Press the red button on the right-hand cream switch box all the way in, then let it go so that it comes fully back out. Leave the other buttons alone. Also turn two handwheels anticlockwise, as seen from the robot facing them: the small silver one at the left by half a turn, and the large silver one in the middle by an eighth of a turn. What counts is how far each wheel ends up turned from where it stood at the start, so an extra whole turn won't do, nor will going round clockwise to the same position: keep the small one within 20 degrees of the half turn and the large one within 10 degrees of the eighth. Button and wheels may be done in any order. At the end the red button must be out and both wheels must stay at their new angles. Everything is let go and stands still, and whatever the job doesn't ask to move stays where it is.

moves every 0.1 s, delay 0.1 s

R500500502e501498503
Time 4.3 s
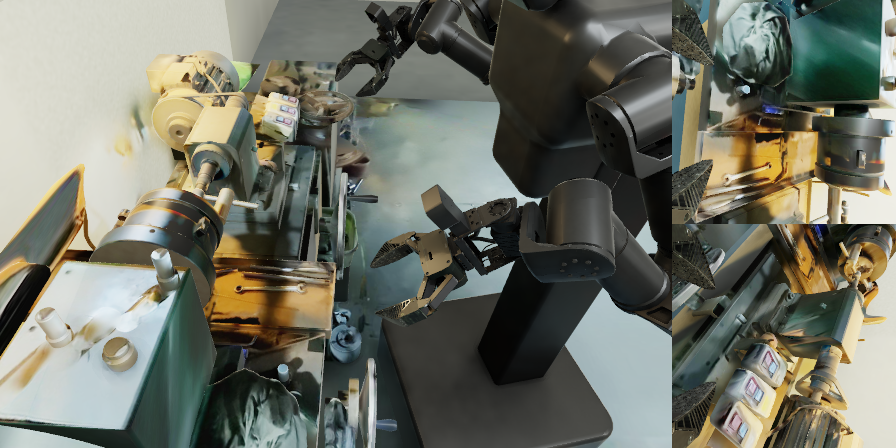C543 R503646533433557453441497581095e620627528 L516651369420560497494498600095e638636368

R500501507501500499500e504493510
R500503515503500499500e507484521
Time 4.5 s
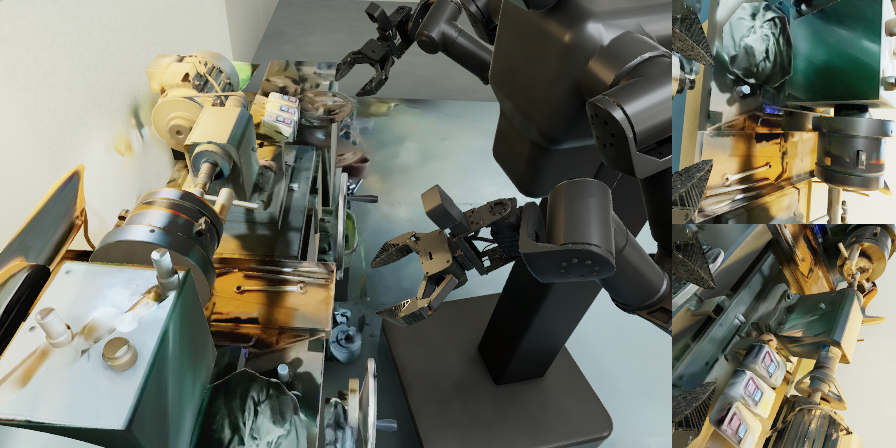C543 R502646533433557453441497581095e620626529 L516651369420560497494498600095e638636368

R500504521505499498500e510475530
R499505525506499497500e510466538
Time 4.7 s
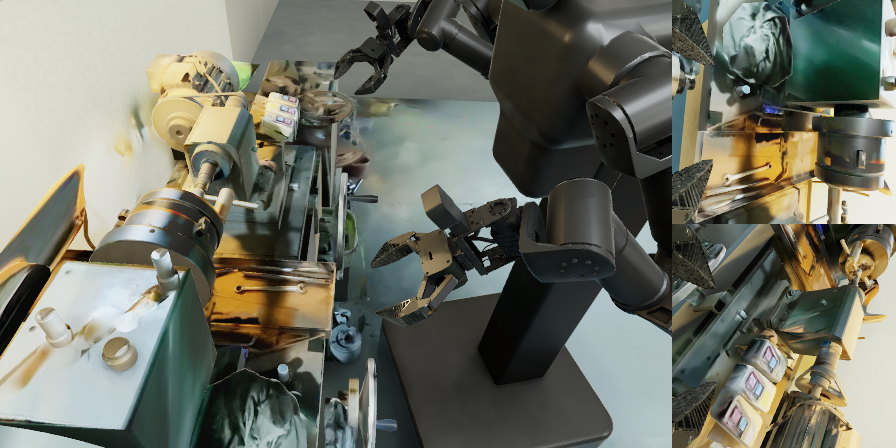C543 R502646536433558454441496581095e621623534 L516651369420560497494498600095e638636368

R496503528506500497500e507458544
R493502529505500496500e503450547
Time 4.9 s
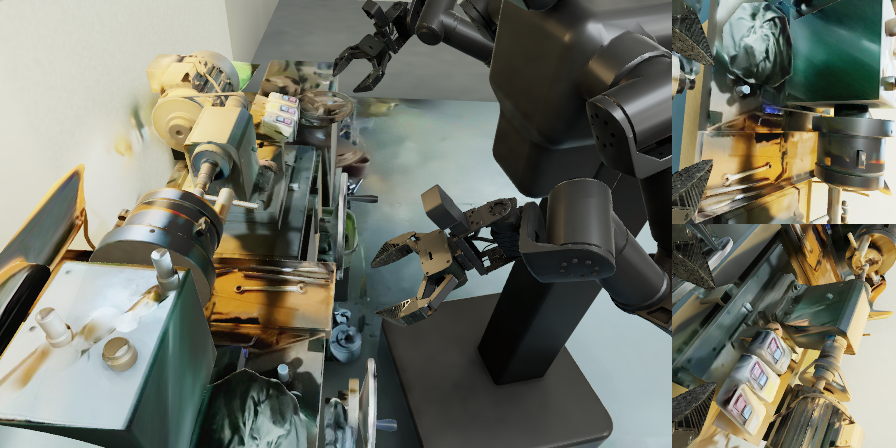C543 R500646541433560456441493580095e622616541 L516651369420560497494498600095e638636368

R489501528505501495500e495445548
R484500525504501495500e487441546
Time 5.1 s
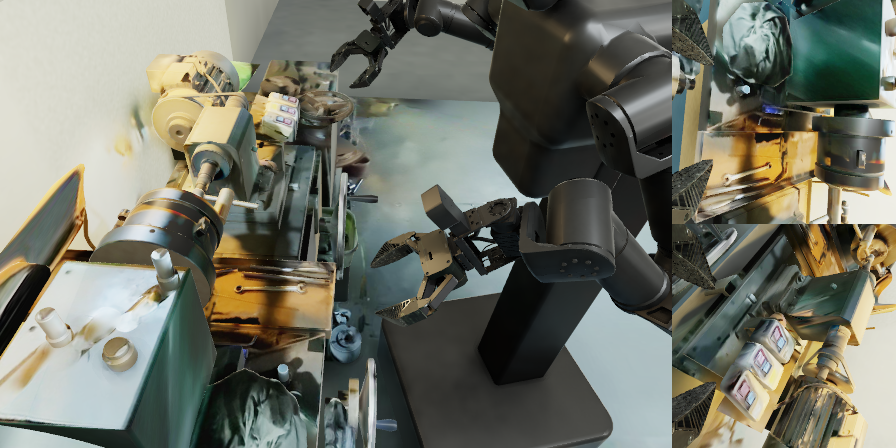C543 R498646546434562458442492581095e622606550 L516651369420560497494498600095e638636368

R479501519503502496500e479441542
R474505516502504495500e471443537
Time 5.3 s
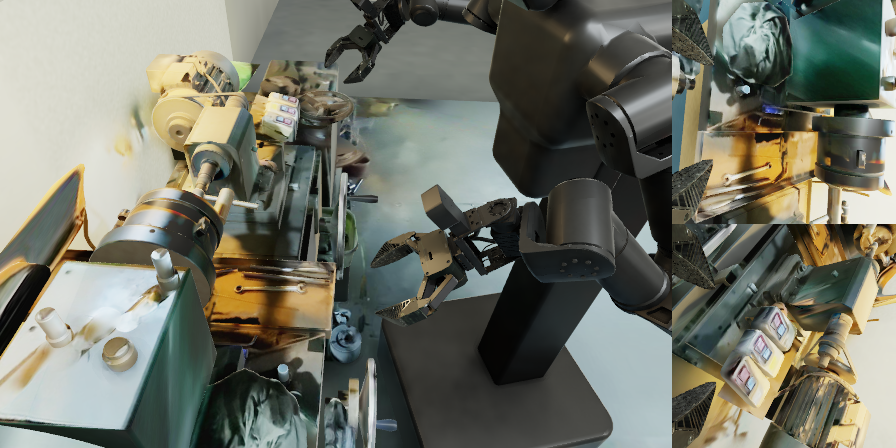C543 R493644551434564460443492582095e619595559 L516651369420560497494498600095e638636368

R472509510501504495500e463448532
R470512506500505495500e458455526
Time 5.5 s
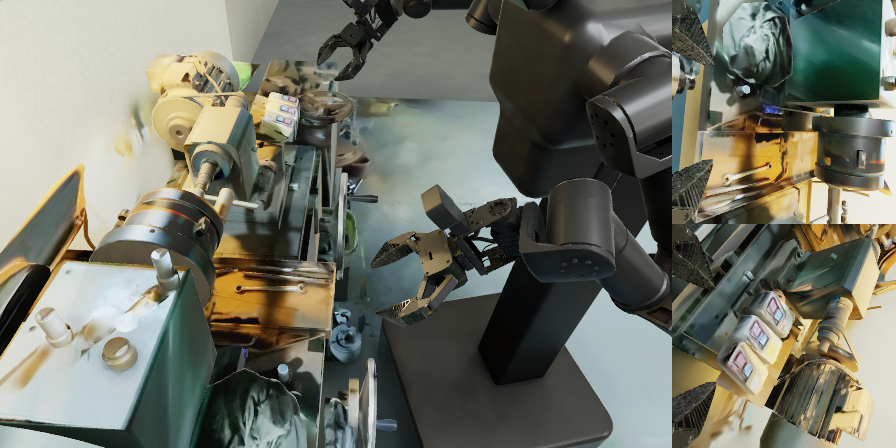C543 R487645553433565463446493584095e613585566 L516651369420560497494498600095e638636368

R471518503499506494500e456464520
R473521500499506494500e456472515
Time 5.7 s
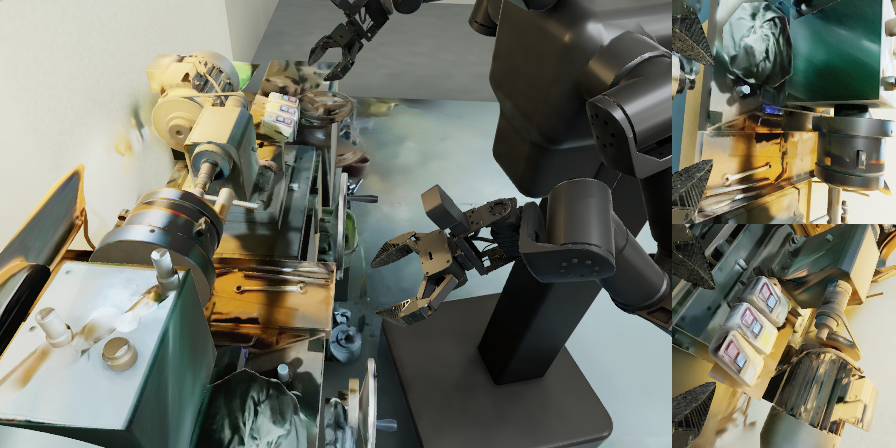C543 R480646554433566466451495587095e604577571 L516651369420560497494498600095e638636368

R477522497499506494500e460479510
R482522496500505495500e466486506
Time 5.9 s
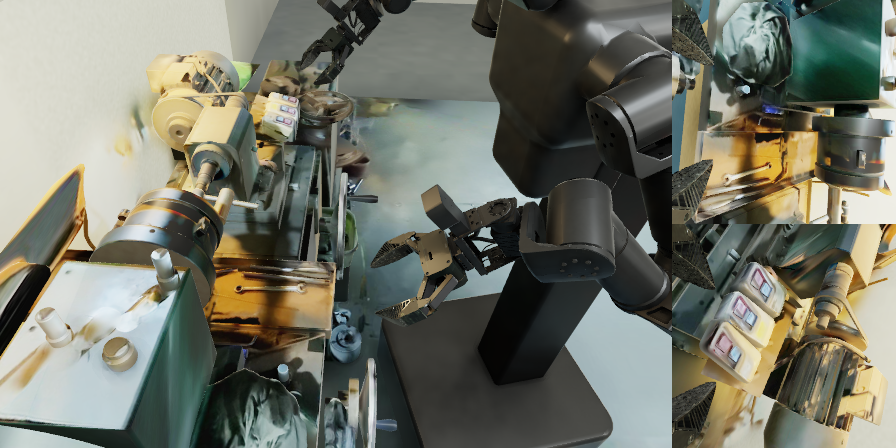C543 R474650554434568468455498589095e596572573 L516651369420560497494498600095e638636368

R487518497500504496500e474492503
R494512498500503497500e485496502
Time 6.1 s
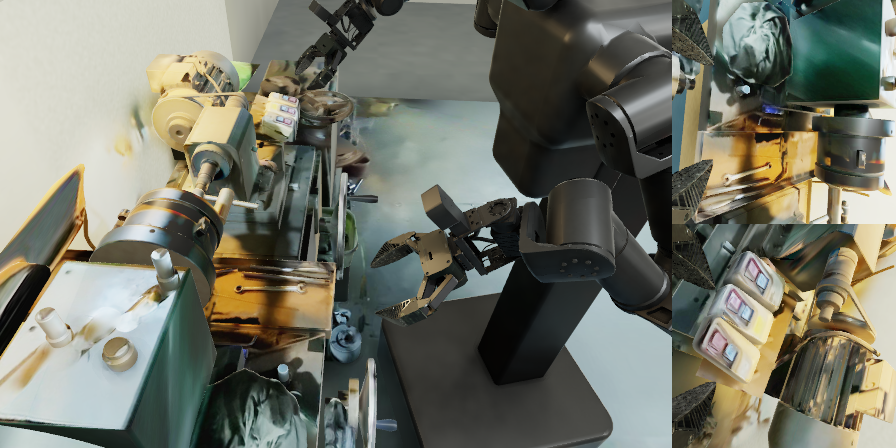C543 R471653553435570471458499591095e590569574 L516651369420560497494498600095e638636368

R498506499e494498501
R500502500
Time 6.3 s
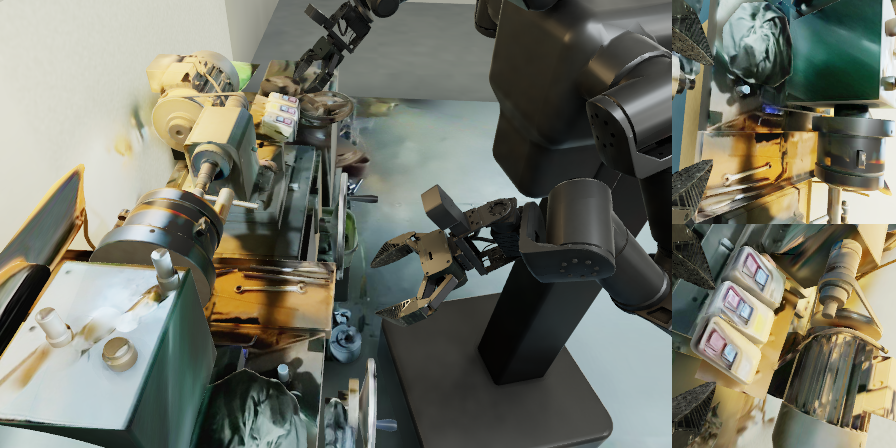C543 R470655553435571472460500592095e587568574 L516651369420560497494498600095e638636368

hold
hold
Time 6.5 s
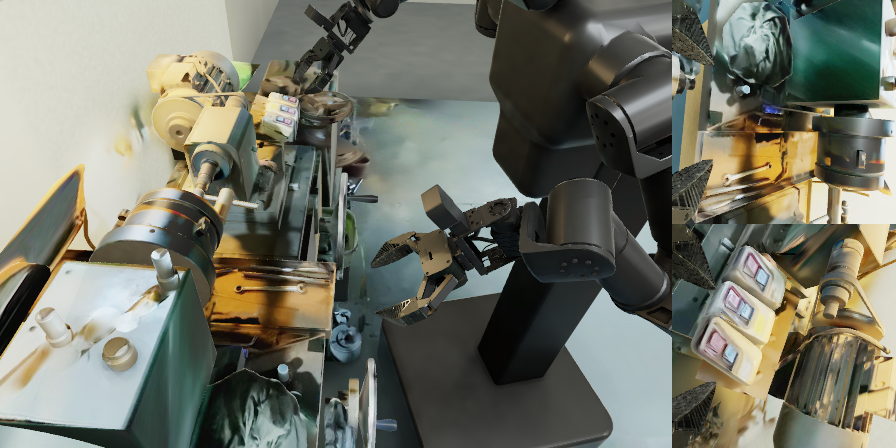C543 R470656553435571472460500592095e587568574 L516651369420560497494498600095e638636368

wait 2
R500501501500500500460
R500502501500500500460
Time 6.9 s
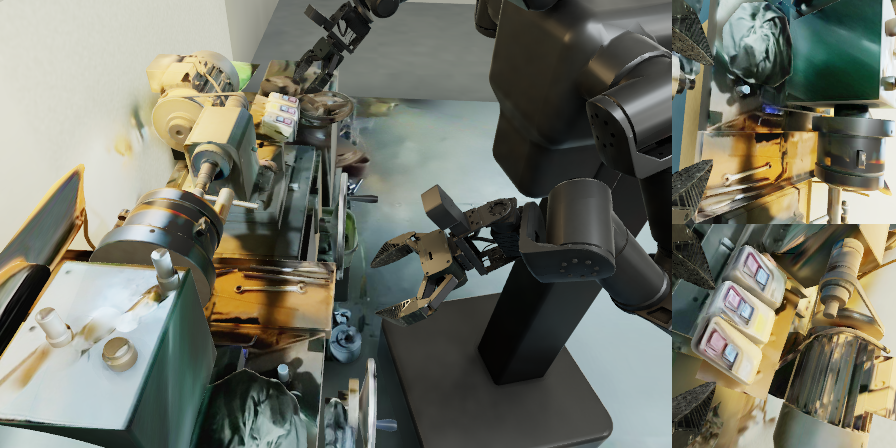C543 R470656553435571472460500592093e587568574 L516651369420560497494498600095e638636368

R500503500500500500460
R501504500500500500460
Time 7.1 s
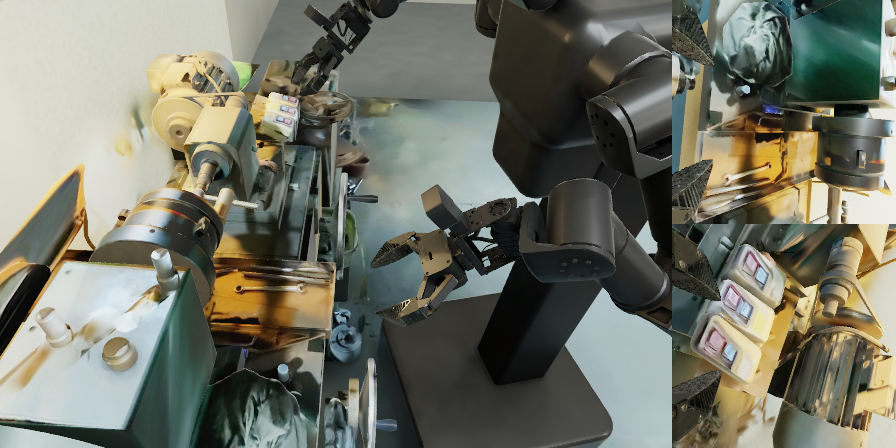C543 R469656553435571472460500592076e587568574 L516651369420560497494498600095e638636368

R501504501500500500460
R501504501500500500460
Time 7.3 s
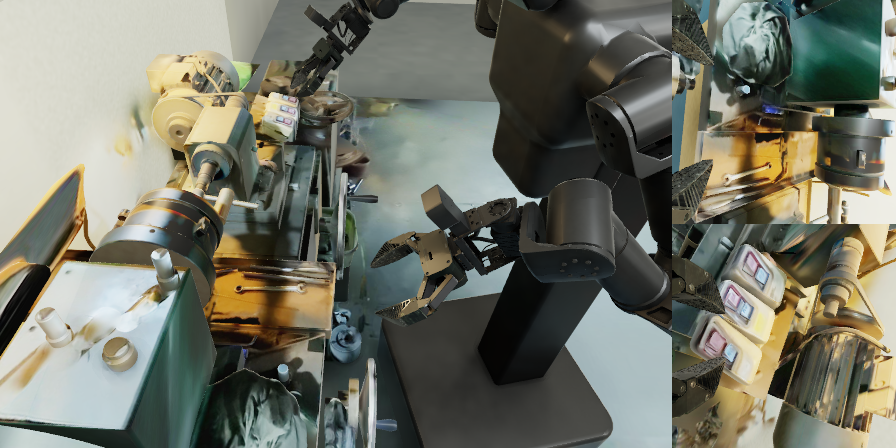C543 R469656553435571472460500592044e587568574 L516651369420560497494498600095e638636368

R501503501500500500462
R501503501500500500476
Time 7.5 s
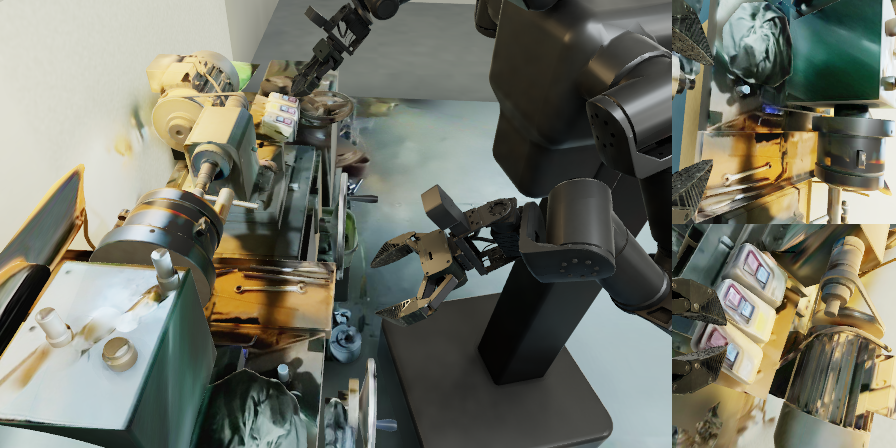C543 R469657553435570472460500592024e587568574 L516651369420560497494498600095e638636368

R501503501500500500489
R501504501
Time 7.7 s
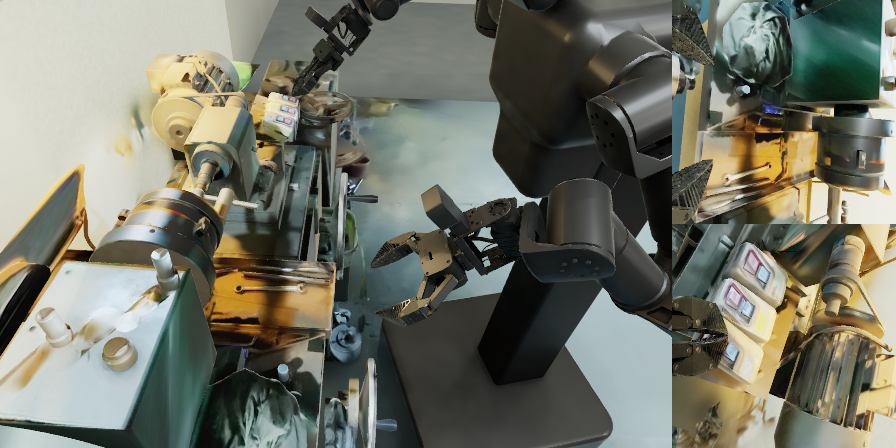C543 R469657553435570472460500592000e587569574 L516651369420560497494498600095e638636368

R501505500
R501505500
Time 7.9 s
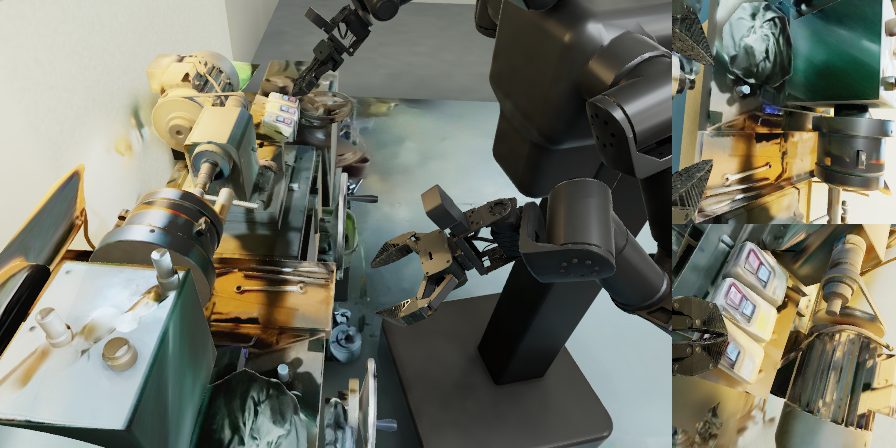C543 R469658553435570472460500592000e586569574 L516651369420560497494498600095e638636368

R501504500
R501504501
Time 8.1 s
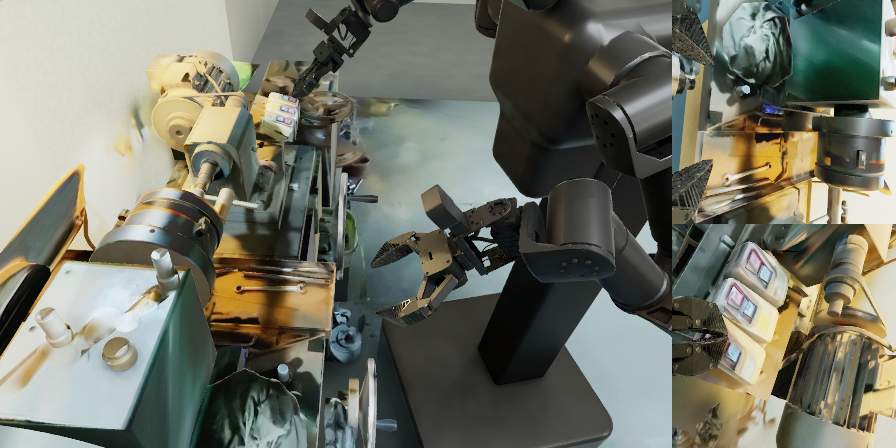C543 R470658553435570472460500592000e586569574 L516651369420560497494498600095e638636368

R501505501
R501505501
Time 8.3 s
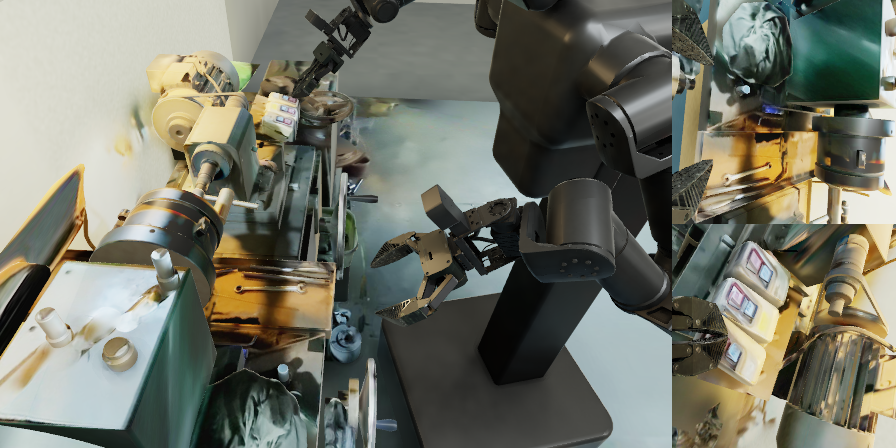C543 R470659553435570472460500592000e586569574 L516651369420560497494498600095e638636368

R501505501
R503506501
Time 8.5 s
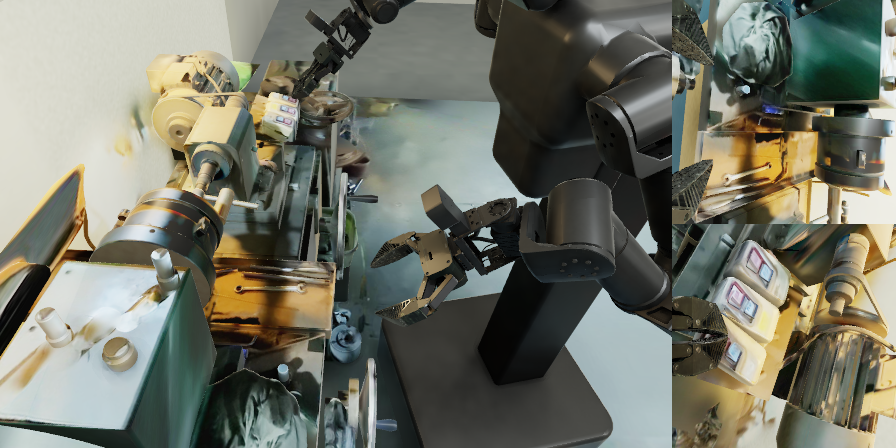C543 R469659553434570472460500592000e586569574 L516651369420560497494498600095e638636368

R504506502
R505506502
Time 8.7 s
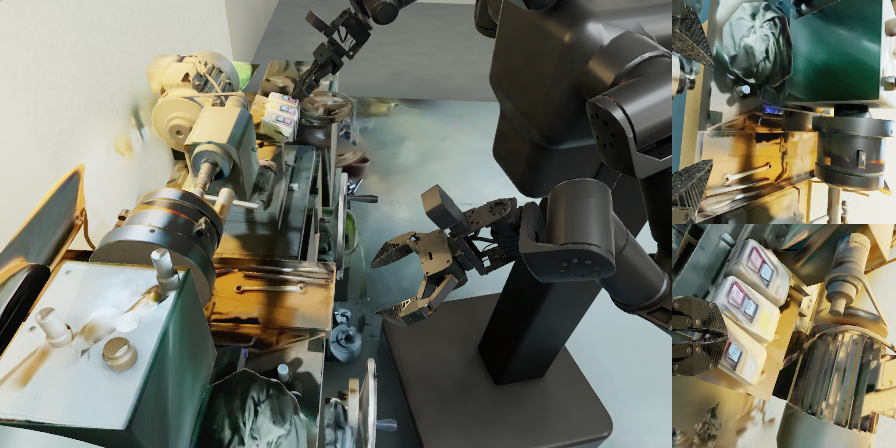C543 R469659553434570471460500592000e586569574 L516651369420560497494498600095e638636368

R505507502
R506508502
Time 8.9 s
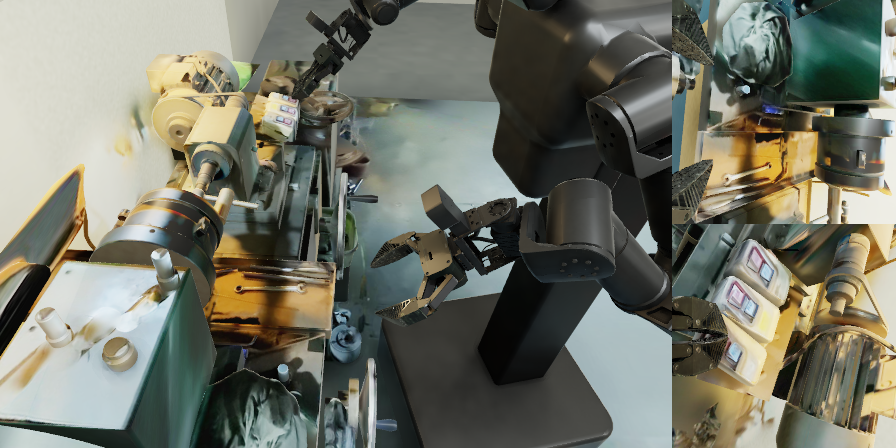C543 R469660553434569471460500592000e586569574 L516651369420560497494498600095e638636368

R500500500500500500500
hold
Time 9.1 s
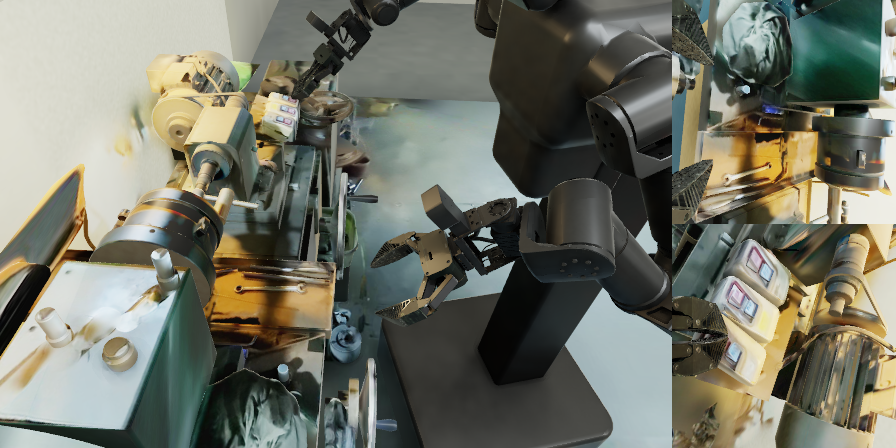C543 R469660553434569471460500592000e586569574 L516651369420560497494498600095e638636368

hold
hold
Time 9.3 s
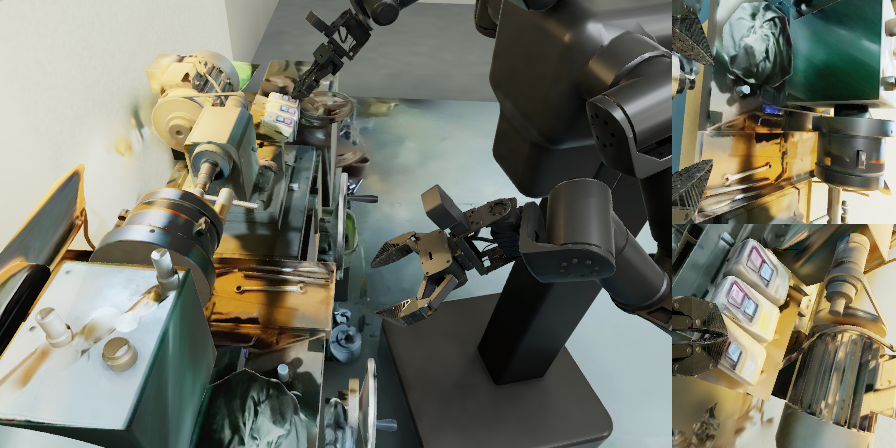C543 R469659553434569471460500592000e586569574 L516651369420560497494498600095e638636368

hold
R511494495498501500540
R522488489496502500540
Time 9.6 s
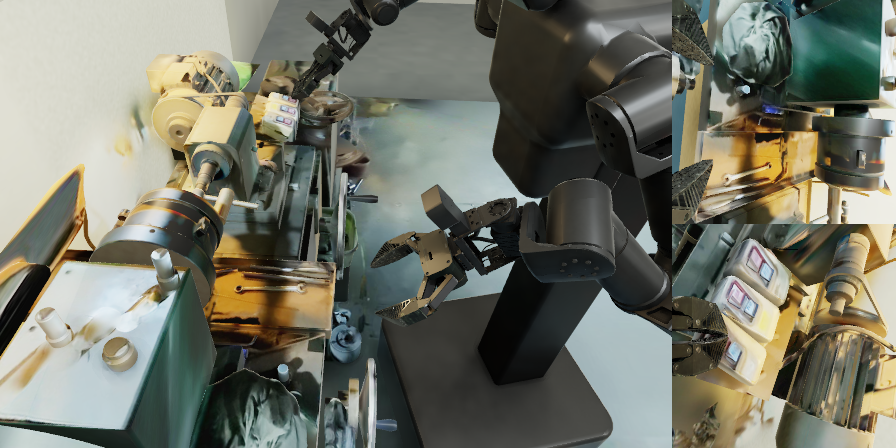C543 R470659553434569471460500592003e587569574 L516651369420560497494498600095e638636368

R537493476492506499540
R547501465488508499528
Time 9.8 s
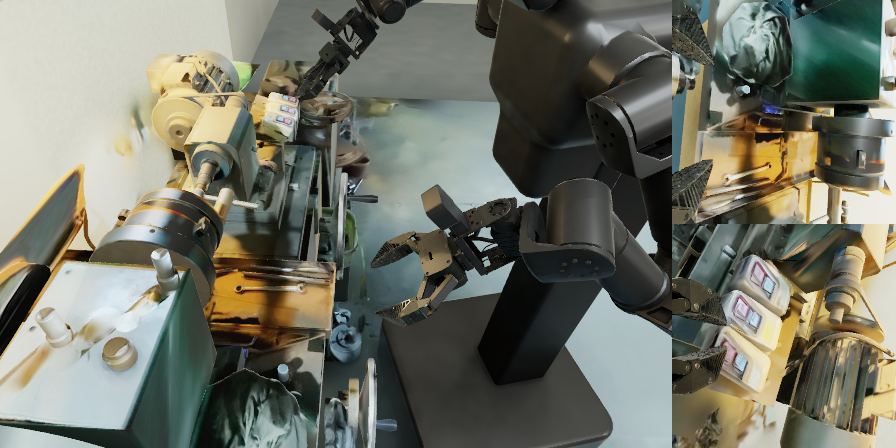C543 R475657550433568470462504593030e592568574 L516651369420560497494498600095e638636368

R553513456484509498516
R552519455483511497509
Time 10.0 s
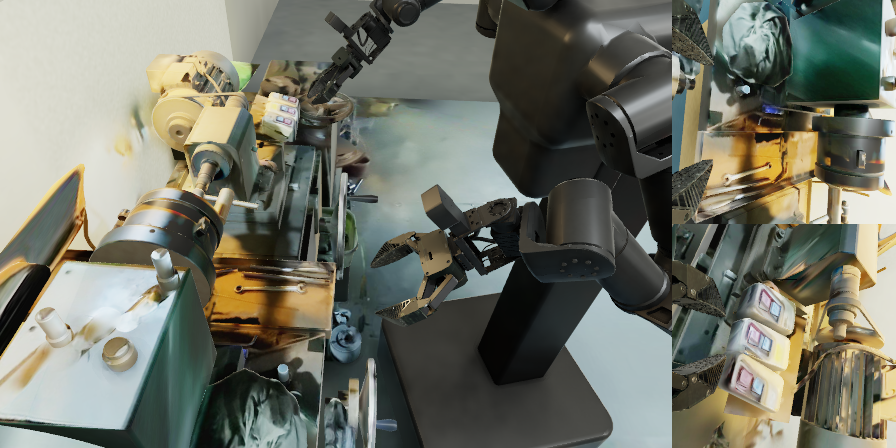C543 R484658542432566468468513594047e600568572 L516651369420560497494498600095e638636368

R549525452481511497500
R545527451480511498500
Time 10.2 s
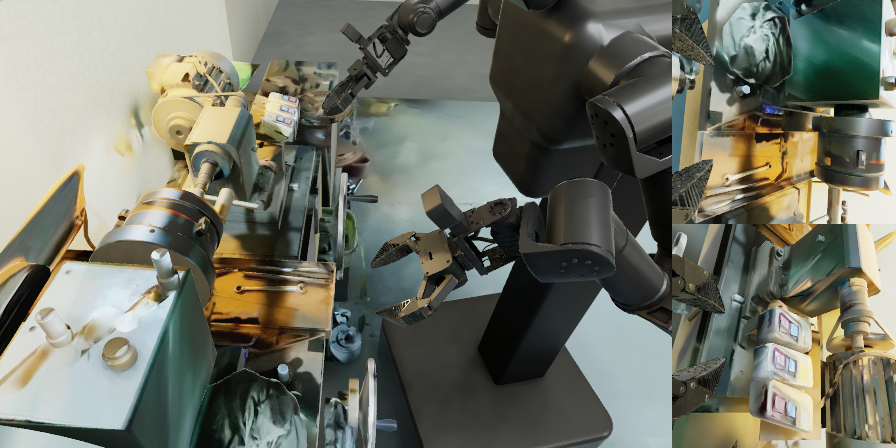C543 R495662533431563465475525594052e607569570 L516651369420560497494498600095e638636368

R542531451480512497500
R539531449481512497500
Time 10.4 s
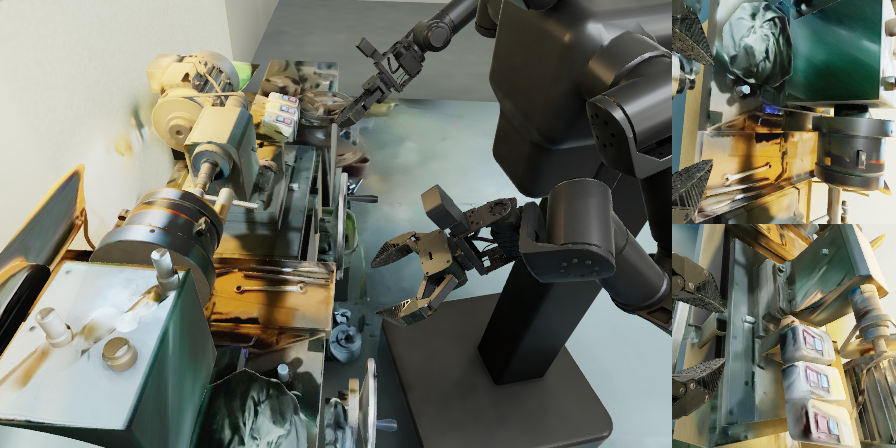C543 R504668524429560462484538591052e612572568 L516651369420560497494498600095e638636368

R535533448482510498500
R531535447483510498500
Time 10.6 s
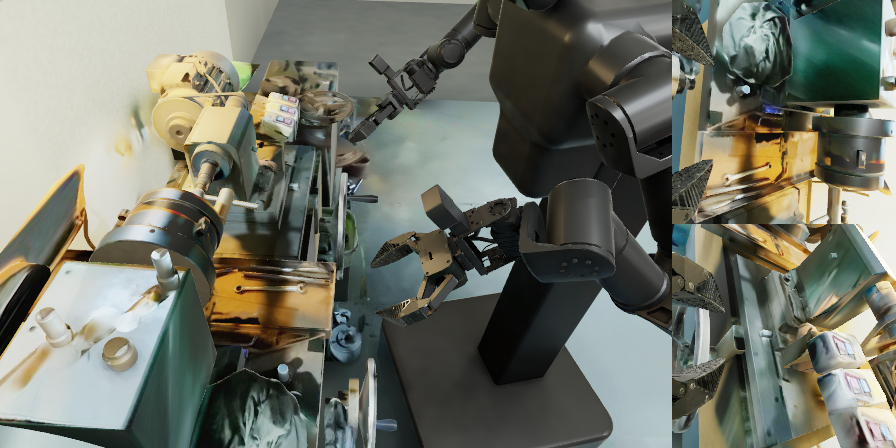C543 R512675515428557461492550586052e616578566 L516651369420560497494498600095e638636368

R524539448487508499500
R518541448489506500500
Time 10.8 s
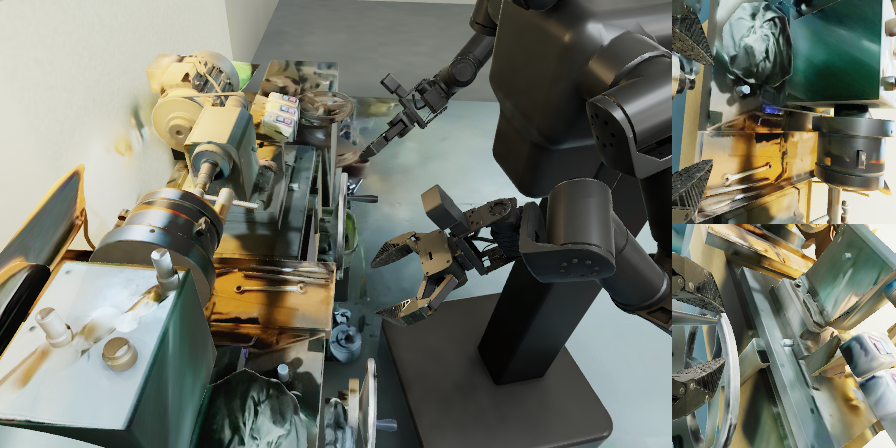C543 R519682505426554459498558581052e620587562 L516651369420560497494498600095e638636368

R508536456494504500500
R500530464498502501500
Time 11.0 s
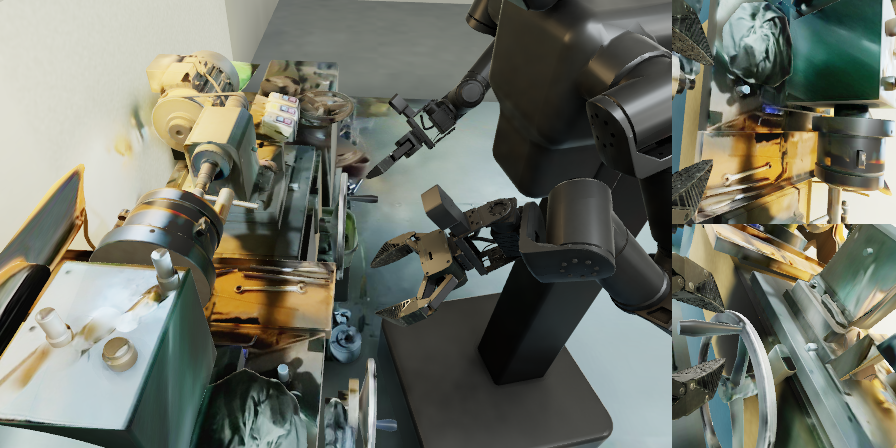C543 R524691495426553459501563578052e623596556 L516651369420560497494498600095e638636368

R494521475
R494517483
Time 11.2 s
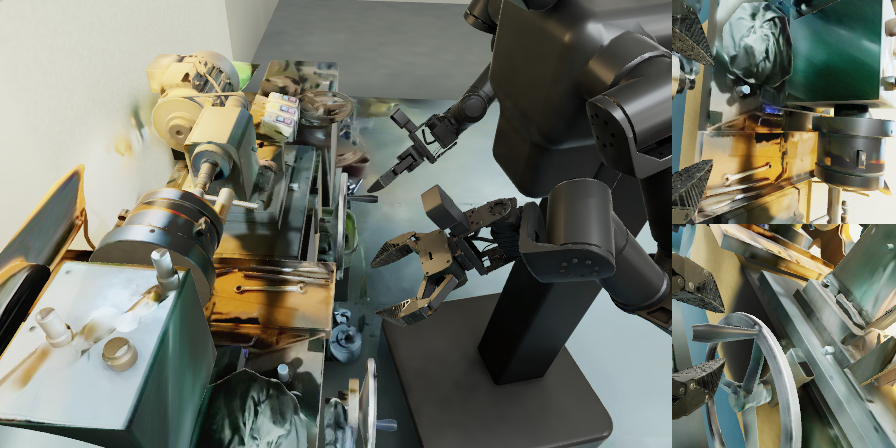C543 R524697489425552459501564577052e624603551 L516651369420560497494498600095e638636368

R494508492
R497502497
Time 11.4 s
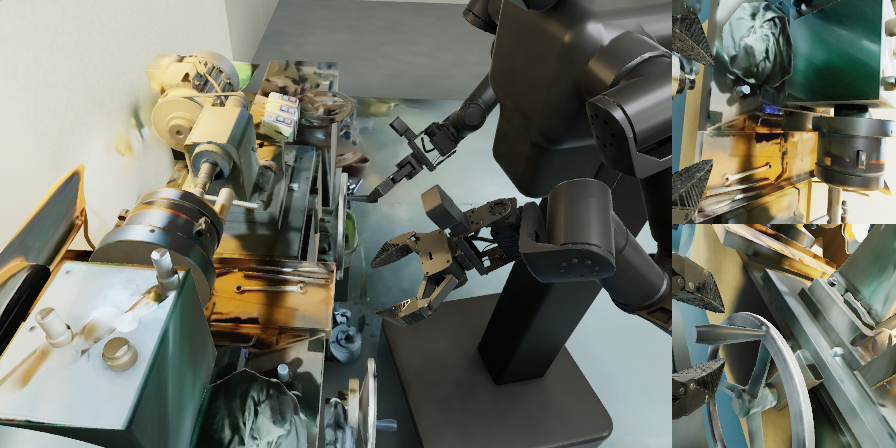C543 R523699486425552459501564577052e624607549 L516651369420560497494498600095e638636368

hold
hold
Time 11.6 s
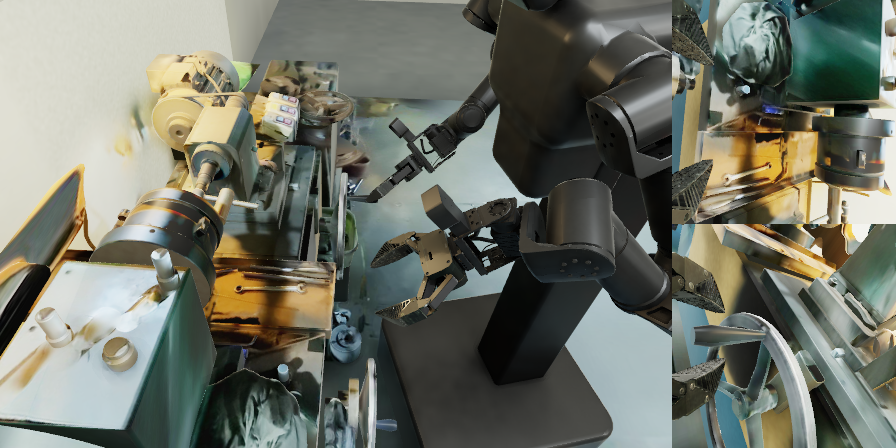C543 R523700485425551459501564577052e624608548 L516651369420560497494498600095e638636368

hold
R499500501500500500463
R499500501500500500463
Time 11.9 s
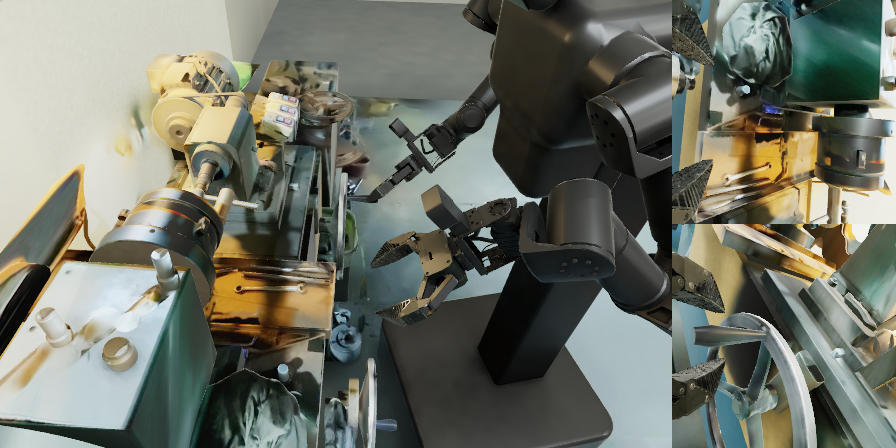C543 R523700485425551459501564577049e624608548 L516651369420560497494498600095e638636368

R499500500500500500471
R499500500500500500488
